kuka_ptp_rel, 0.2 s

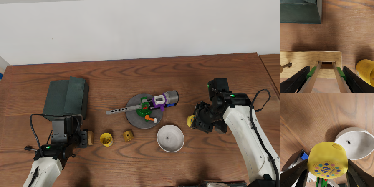R joints -5 83 66 -66 -12 109, 270 -241 160, 13 19 -97, -91 41 -4, 53. L joints 0 65 33 -30 -1 -1, 262 251 95, 47 1 -88, 1 -100 -1, 49. Camera 55 -3 819, 48 -3 -88, -6 -100 -1

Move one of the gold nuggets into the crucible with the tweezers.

R: GRIP(43.1)
L: PTP_REL {A1 0.11, A2 -0.06, A3 -0.10, A4 0.03, A5 0.18, A6 0.42}
L: GRIP(31.5)
